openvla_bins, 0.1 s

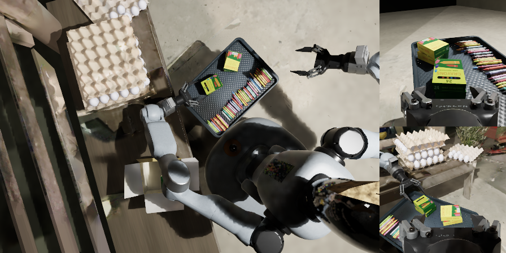R 414 -259 1012, -80 -17 58, 25 -96 7, 85. L 58 -184 1264, 77 -44 45, 49 87 3, 86. Camera 1242, 0 -5 -100

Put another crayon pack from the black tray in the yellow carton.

128 128 128 128 128 128 214 131 127 130 128 128 128 215
